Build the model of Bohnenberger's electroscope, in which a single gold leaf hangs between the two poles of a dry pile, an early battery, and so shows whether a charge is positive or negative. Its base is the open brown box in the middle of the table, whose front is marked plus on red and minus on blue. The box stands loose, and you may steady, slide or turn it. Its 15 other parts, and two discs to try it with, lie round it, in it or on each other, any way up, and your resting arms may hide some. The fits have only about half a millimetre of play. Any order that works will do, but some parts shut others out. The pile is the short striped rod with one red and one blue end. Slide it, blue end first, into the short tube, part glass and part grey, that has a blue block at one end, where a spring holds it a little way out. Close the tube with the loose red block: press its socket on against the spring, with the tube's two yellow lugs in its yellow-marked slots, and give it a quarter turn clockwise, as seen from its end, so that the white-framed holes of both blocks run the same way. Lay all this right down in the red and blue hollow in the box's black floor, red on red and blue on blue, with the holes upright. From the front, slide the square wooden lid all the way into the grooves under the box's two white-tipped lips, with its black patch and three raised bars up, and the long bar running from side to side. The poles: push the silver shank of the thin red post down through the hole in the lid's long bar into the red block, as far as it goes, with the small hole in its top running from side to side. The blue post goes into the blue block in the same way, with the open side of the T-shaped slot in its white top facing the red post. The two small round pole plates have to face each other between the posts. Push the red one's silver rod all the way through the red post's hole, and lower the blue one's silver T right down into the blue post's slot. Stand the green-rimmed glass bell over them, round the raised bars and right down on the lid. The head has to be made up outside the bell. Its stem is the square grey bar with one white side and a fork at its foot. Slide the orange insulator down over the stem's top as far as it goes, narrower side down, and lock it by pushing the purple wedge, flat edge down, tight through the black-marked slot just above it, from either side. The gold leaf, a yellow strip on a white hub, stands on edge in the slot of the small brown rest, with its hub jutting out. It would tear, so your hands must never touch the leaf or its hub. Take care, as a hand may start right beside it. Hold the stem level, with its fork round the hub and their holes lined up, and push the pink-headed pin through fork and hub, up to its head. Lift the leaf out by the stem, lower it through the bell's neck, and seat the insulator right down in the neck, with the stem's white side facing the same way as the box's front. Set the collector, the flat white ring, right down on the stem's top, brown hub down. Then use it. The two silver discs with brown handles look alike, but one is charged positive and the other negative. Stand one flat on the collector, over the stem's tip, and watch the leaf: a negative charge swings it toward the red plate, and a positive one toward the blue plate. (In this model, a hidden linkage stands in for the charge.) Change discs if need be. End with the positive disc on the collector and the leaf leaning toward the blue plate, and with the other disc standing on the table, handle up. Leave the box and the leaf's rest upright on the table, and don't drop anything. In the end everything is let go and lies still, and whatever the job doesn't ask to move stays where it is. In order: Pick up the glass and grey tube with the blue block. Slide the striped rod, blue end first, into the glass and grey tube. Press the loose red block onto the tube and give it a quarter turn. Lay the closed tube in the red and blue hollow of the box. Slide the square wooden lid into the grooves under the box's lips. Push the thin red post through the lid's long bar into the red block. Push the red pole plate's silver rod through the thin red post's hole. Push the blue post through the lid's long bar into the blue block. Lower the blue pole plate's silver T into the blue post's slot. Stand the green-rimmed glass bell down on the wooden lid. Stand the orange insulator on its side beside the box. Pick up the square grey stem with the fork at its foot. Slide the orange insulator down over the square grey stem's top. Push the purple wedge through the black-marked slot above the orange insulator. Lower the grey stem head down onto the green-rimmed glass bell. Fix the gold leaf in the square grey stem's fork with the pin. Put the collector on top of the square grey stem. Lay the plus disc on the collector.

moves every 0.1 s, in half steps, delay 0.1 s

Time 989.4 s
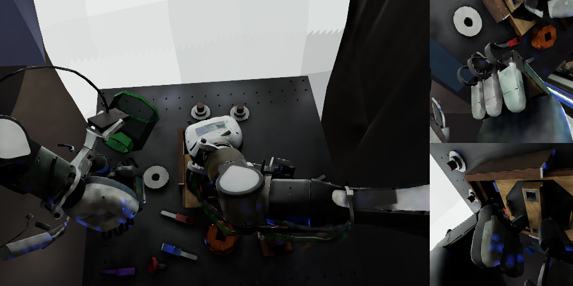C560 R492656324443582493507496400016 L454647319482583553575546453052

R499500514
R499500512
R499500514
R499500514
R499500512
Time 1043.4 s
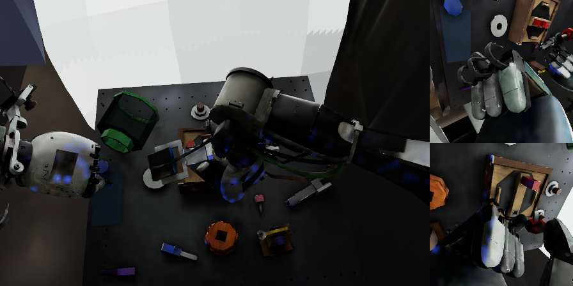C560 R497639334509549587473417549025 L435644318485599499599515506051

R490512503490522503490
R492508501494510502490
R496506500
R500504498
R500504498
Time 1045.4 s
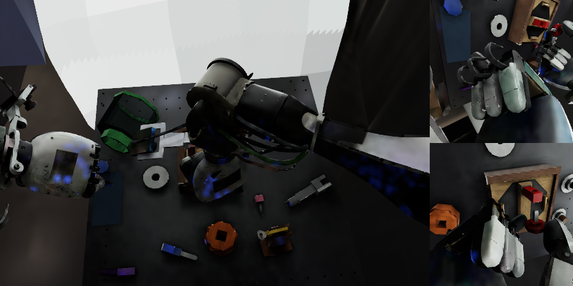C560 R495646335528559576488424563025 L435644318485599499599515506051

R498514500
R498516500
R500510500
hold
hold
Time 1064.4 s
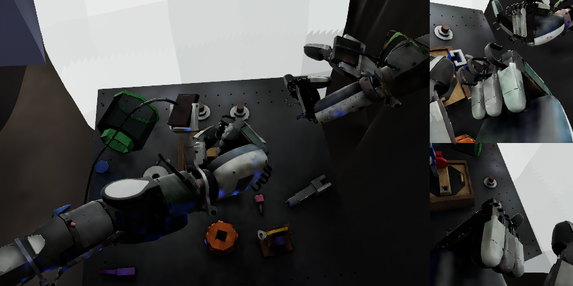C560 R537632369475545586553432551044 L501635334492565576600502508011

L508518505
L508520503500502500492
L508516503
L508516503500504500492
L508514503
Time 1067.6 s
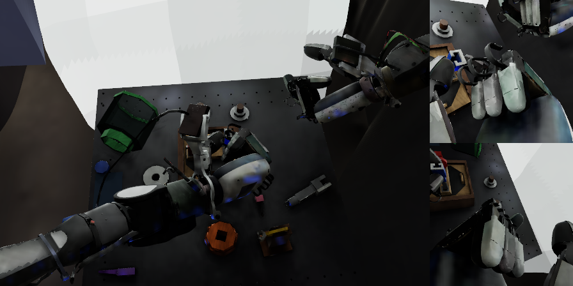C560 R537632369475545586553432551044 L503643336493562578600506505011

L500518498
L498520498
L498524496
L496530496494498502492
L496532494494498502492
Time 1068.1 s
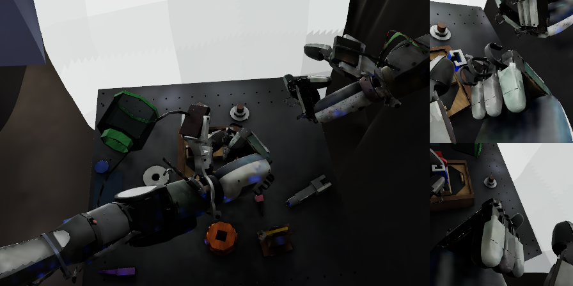C560 R537632369475545586553432551044 L504643337494560580600505504011

L500500500500500500492
hold
hold
L498504500
L498504500
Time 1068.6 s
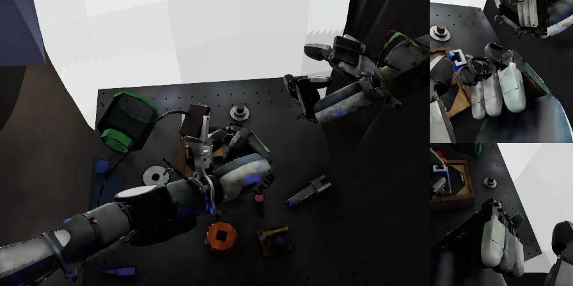C560 R537632369475545586553432551044 L504643337495560580600505503011

L496500498
L496498496
L492498493494500500492
L493500489490500499492
L492500493494500500492
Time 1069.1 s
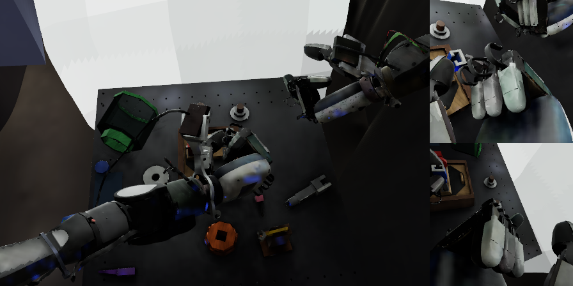C560 R537632369475545586553432551044 L503644336495562578600504503011

L496496500
hold
hold
hold
L498502500
L498506502504498500492
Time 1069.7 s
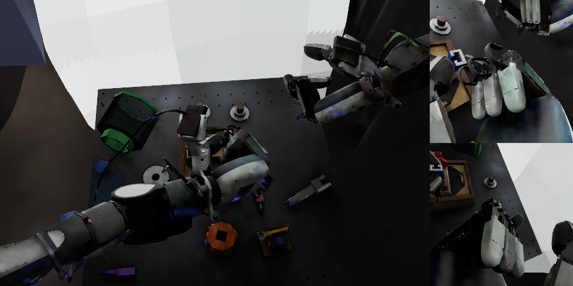C560 R537632369475545586553432551044 L503644336495564577600505503011

L500506502
L502512496
L504512496
L504516496
L502520496
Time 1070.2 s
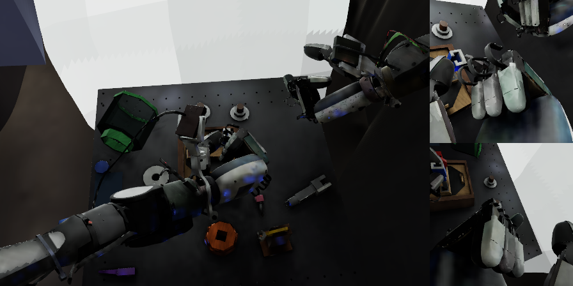C560 R537632369475545586553432551044 L502643336494561579600505504011

L502526494
L500530494494498500492
L500500500500500500492
L500500500
hold
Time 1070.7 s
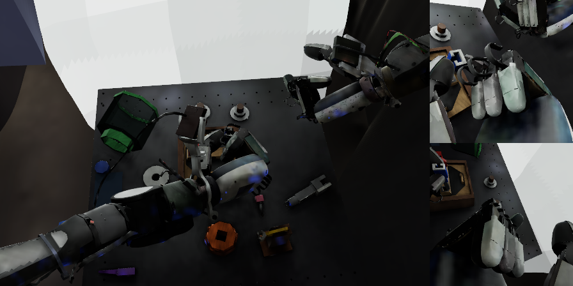C560 R537632369475545586553432551044 L503643337496559580600503503011

L498504500
L498504500
L500500498
L498498498496498500492
L498498494492498499492
L499498492490498497492
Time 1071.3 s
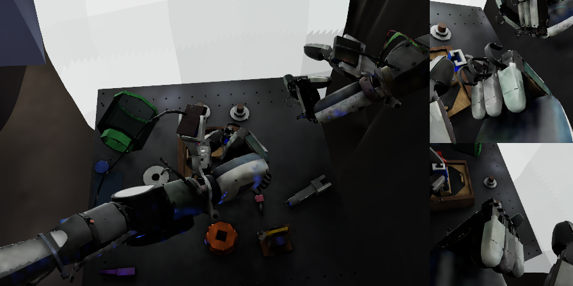C560 R537632369475545586553432551044 L503643337495561579600504504011

L500498494494498500492
hold
hold
hold
hold
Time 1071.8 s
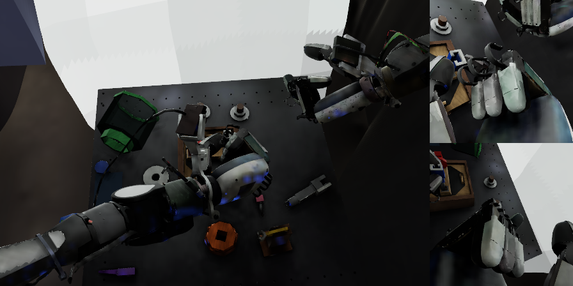C560 R537632369475545586553432551044 L503644336494564576600504505011

L500502500
L500504500
L500506500
L502506500
L502508500
L502510500
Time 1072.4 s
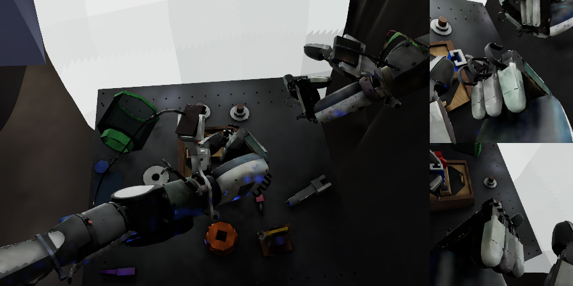C560 R537632369475545586553432551044 L503644336494564577600503505011

L502510500
L502510498
L500508498
L500506500
L500506500
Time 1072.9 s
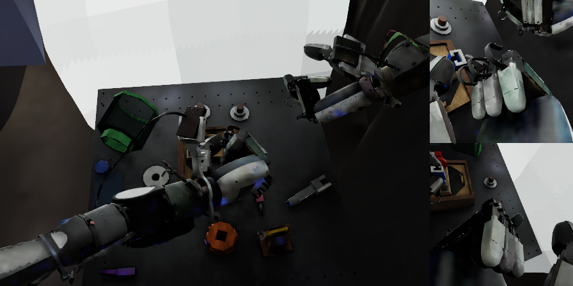C560 R537632369475545586553432551044 L503645336494564577600503504011

L500504500
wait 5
L500508500
L500512498
L502514498
L500514500
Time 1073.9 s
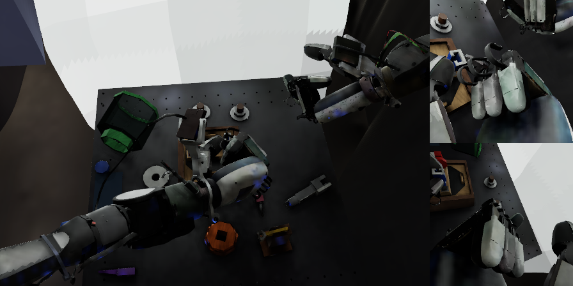C560 R537632369475545586553432551044 L503647336494564577600503504011

L500516500
L502514500
L502514500
L500514498
L502514498
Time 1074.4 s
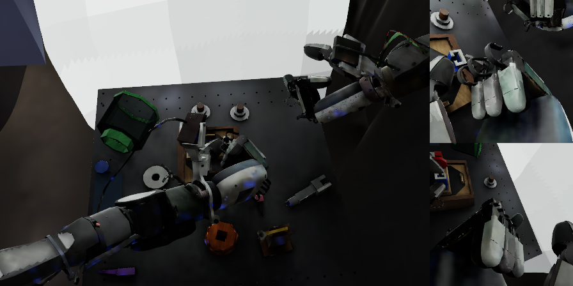C560 R537632369475545586553432551044 L503650336494564577600503505011

L502516498
L502516498
L502516498
L500500500500500500492
hold
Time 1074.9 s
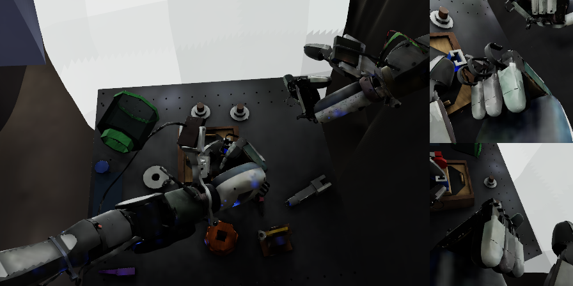C560 R537632369475545586553432551044 L503651336495563578600503504011

hold
hold
hold
R500500500499500512500 L500502498500500500519
R500500500498500522500 L498502496500500500519
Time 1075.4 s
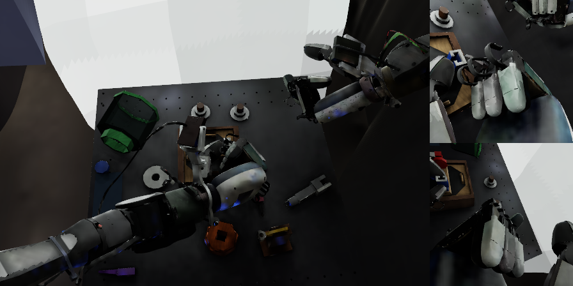C560 R536631369473544586556434551044 L503651336495563577600503504011

R504506500496500526500 L498502496500500500513
R504508500496500526500 L500500498500500500509
R502508500497502514500 L500470494500500498506
R500508500 L499442492502500498505
L482430477502498498508
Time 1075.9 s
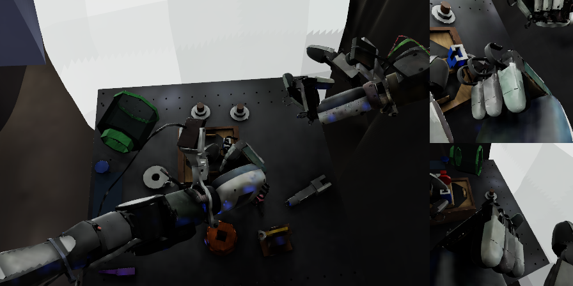C560 R537632369467541585565444552044 L503649334494565576600504505020

L465436463500494498508
L459452459500492498506
L447464458498490500509
L441470456496490498508
L435472455498488498507
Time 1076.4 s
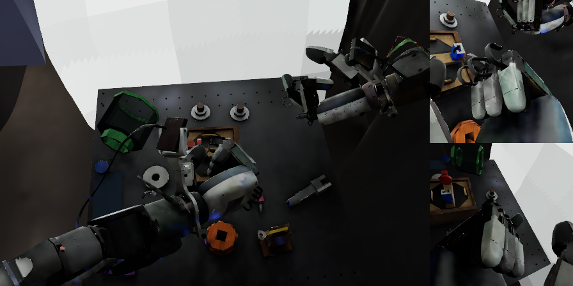C560 R537632369467541585565444552044 L494638325491566575599502511026

L454482471498492498506
L449490478496492498509
L437490483498488498509
L421492482496484498507
L445494488498490500506
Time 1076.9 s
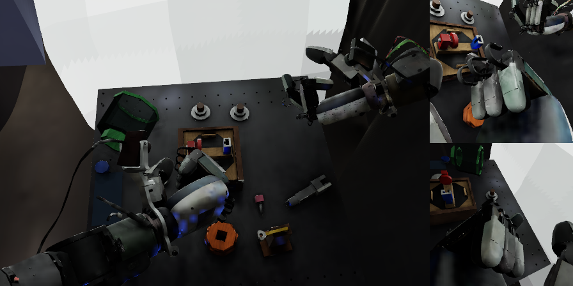C560 R537632369467541585565444552044 L482637319486569571598501519031

L444496496500490500509
L434500497498488498509
L422504498496486498507
L442500502498490500506
L443504512500490500508
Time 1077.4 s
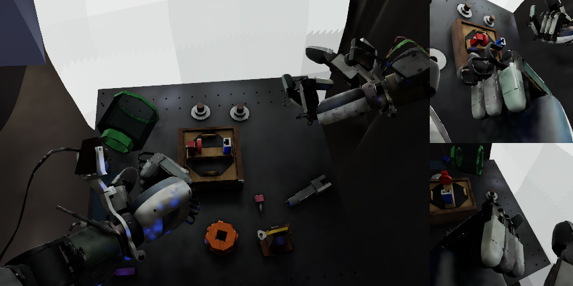C560 R537632369467541585565445552044 L468638317480572566596500528036

L437510517500490498508
L426518519498488498507
L447510514498492502505
L454514525500492500505
L453520537500492498500
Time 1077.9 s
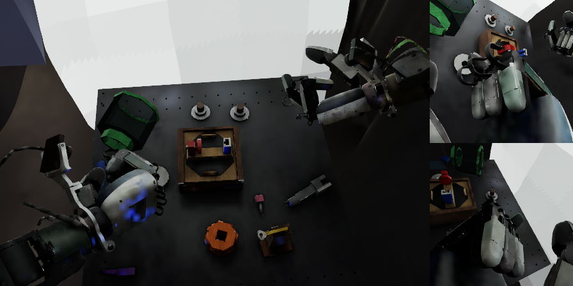C560 R537632369467541585565445552044 L455642320476575562593500536040

L445530542498490498500
L462520529
L472520526500496500500
L476524526
L476524528500498500500
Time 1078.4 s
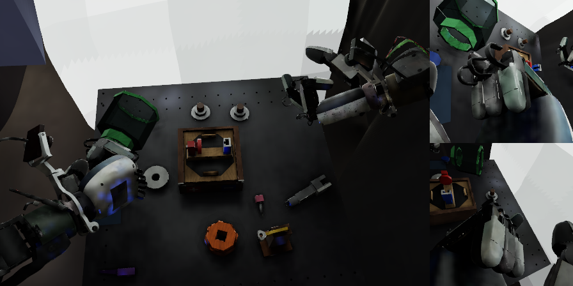C560 R537632369467541585565445552044 L445647328473576559591500542041

L476520524
L489510515
L499512508502500498500
L504516504
L504518502
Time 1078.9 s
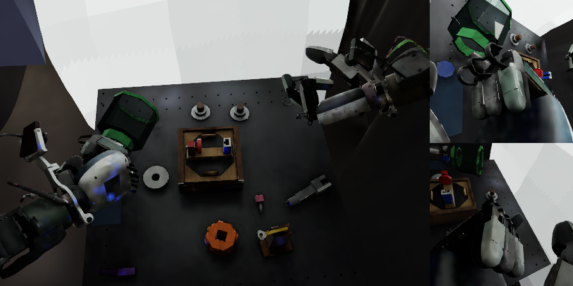C560 R537632369467541585565445552044 L440652331471576558590500544041

L504516502
L502514502
L502514502
L502514502
L504508502
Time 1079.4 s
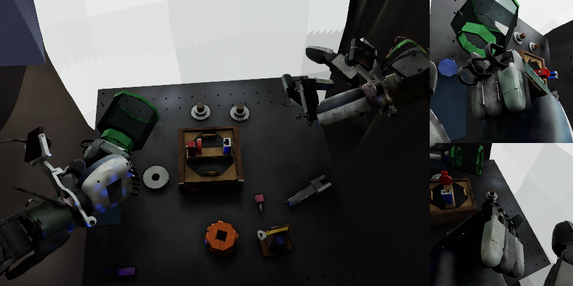C560 R537632369467541585565445552044 L440656332471576558590500544041

L504502502
L504498502
L502496502
L502496500
L502496500
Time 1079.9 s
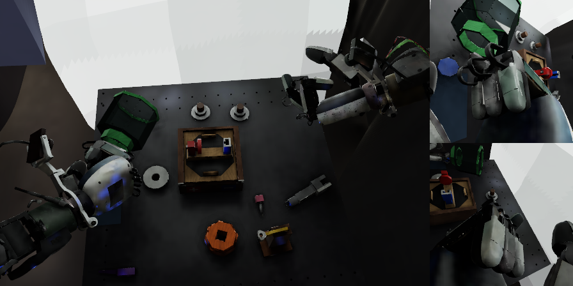C560 R537632369467541585565445552044 L441657332472576558590500544041

hold
hold
hold
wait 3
L500502502500514500500
L500504502502528500500
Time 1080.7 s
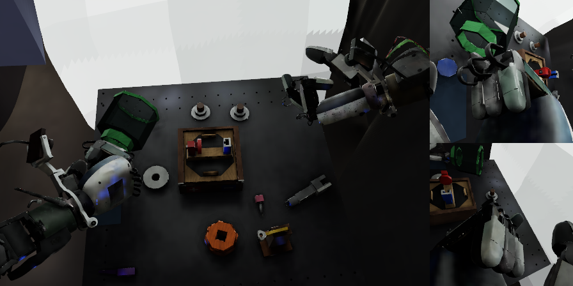C560 R537632369467541585565445552044 L441657332474577559591499542041

L490504505506534504500
L488504505506536502500
L492506505506536500500
L494506506506536500500
L496508504504536500500
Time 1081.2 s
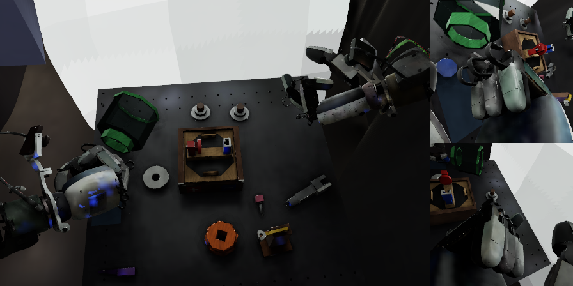C560 R537632369467541585565445552044 L441657332492574567599499513041

L496510504504536500500
L496510506506536500500
L498510506506536500500
L500508506502520500500
L502506504500506500500
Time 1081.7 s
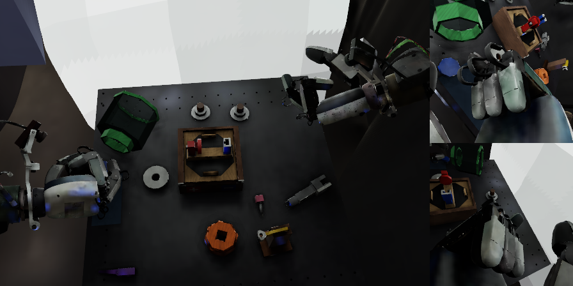C560 R537632369467541585565445552044 L439659332512572569599500483041

L504504502
L504502500
hold
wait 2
L502510502500498500500
L502520502500494500500
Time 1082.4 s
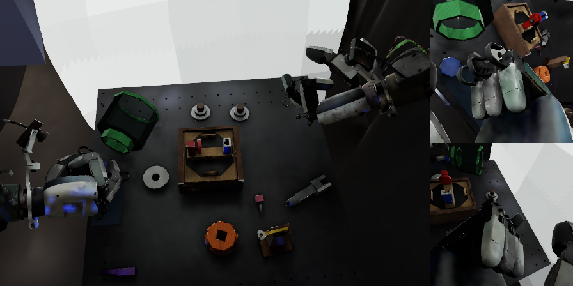C560 R537632369467541585565445552044 L440660332513572568598500481041

L504526500500494500500
L502520496
L504518496
L502516498
L502520498
